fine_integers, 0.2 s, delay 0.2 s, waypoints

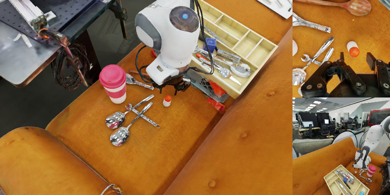R 492 15 97, -1 0 -100, 92 40 -1, 52. Camera 611 -325 730, -25 38 -89, 85 53 -1
49240,1504,9742,-17186,-26193,35,5184

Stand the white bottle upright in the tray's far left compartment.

49733,1057,8530,-17683,-25957,80,5223
